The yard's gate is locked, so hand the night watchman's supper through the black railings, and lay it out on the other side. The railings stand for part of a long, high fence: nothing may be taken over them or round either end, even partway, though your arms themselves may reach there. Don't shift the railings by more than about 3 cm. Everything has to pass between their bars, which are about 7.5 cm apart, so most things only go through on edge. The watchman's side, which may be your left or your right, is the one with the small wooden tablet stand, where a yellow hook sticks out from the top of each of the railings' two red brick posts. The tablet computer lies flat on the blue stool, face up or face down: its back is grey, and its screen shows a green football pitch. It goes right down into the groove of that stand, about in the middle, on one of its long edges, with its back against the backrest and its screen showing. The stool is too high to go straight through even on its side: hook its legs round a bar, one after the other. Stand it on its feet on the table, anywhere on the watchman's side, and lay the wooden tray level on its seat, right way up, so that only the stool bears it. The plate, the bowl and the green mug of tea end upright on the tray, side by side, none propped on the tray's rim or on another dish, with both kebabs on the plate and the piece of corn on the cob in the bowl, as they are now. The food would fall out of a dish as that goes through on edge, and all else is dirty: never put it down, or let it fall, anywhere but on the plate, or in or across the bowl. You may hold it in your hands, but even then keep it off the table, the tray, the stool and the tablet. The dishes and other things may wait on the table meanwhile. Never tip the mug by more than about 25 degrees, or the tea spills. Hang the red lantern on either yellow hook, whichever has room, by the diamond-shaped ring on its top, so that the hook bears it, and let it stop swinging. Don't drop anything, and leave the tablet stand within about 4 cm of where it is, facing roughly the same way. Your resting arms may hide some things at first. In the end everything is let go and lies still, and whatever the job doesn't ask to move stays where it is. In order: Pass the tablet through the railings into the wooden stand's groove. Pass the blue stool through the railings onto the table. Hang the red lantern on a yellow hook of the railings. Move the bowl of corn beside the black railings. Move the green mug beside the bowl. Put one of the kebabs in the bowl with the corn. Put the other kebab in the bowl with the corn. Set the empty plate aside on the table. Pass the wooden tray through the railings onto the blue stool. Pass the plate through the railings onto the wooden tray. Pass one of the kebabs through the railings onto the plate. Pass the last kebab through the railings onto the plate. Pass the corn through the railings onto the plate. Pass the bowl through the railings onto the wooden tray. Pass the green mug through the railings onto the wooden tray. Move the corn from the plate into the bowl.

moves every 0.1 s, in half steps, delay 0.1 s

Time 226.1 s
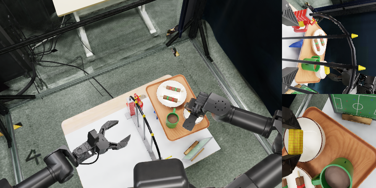C564 R568793366514596522415500553056e629707301 L477771337572535560564499423090e378713243

R507512495500506500490
R507514495
R504514497
R502508498
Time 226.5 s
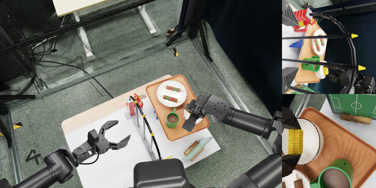C564 R569795365515596522416500555056e629708300 L477771337572535560564499423090e378713243

hold
hold
hold
R502510502
R502520502500498500490
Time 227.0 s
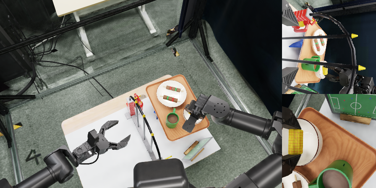C564 R569796365515596522416500555056e629709300 L477771337572535560564499423090e378713243

R502526498
R500528498500496500490
R498528498
R501528496498496500490
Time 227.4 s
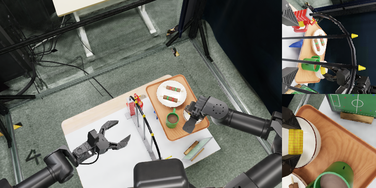C564 R570801365514596523416500554056e629710301 L477771337572535560564499423090e378713243

R500516498498498500514
R500504498500498500512
R498500498500498500511
R501502496500500500506
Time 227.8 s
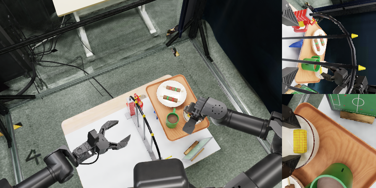C564 R570803365514596523415500552062e628710301 L477771337572535560564499423090e378713243

R499490492
R497480490
R495458489
R495442491
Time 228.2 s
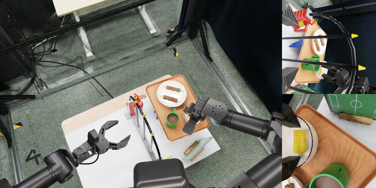C564 R569801363514596522415500552066e629710300 L477771337572535560564499423090e378713243

R496432497
R498432502
R499446504
R499460504
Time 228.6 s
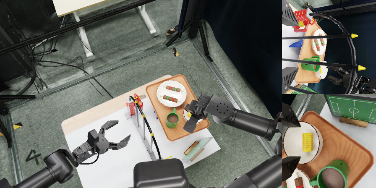C564 R569789362514596522415500552067e630707299 L477771337572535560564499423090e378713243

R500480502
R500490502
hold
hold
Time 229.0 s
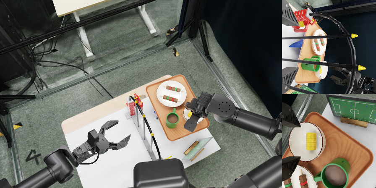C564 R568786363514596523415500552067e631705298 L477771337572535560564499423090e378713243

hold
hold
hold
hold
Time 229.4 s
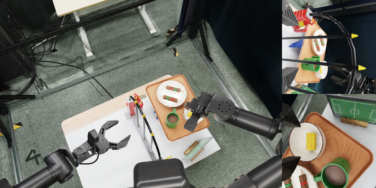C564 R568785363514596523415500552067e631705298 L477771337572535560564499423090e378713243

hold
hold
hold
hold
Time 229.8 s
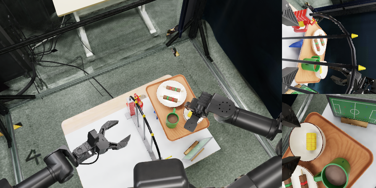C564 R568785363514596523415500552067e631705298 L477771337572535560564499423090e378713243

hold
hold
hold
hold
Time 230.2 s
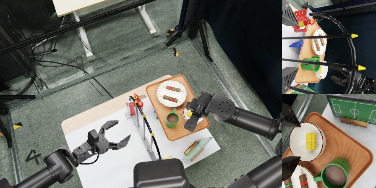C564 R568785363514596523415500552067e631705298 L477771337572535560564499423090e378713243

done
